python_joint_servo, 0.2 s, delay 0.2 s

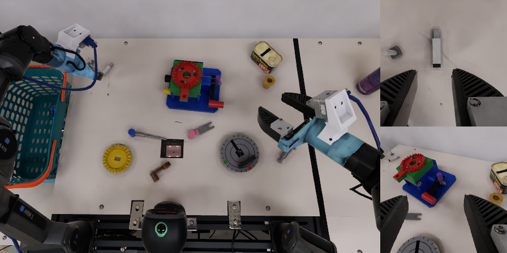R joints -28 65 -33 75 58 -96, 308 -218 195, 70 56 -44, 53 -83 -19, 68. L joints 7 118 -94 -16 55 47, 479 291 58, 28 -18 -94, -54 -84 0, 40. Camera 109 -27 685, 29 1 -96, 1 -100 -1
right.servo_j([-0.487, 1.143, -0.578, 1.317, 1.007, -1.668])
right.gripper.move(0.068)
left.servo_j([0.117, 2.068, -1.633, -0.281, 0.956, 0.822])
left.gripper.move(0.040)

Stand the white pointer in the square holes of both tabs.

right.servo_j([-0.488, 1.143, -0.578, 1.317, 1.008, -1.669])
right.gripper.move(0.069)
left.servo_j([0.090, 2.120, -1.618, -0.308, 0.897, 0.789])
left.gripper.move(0.041)
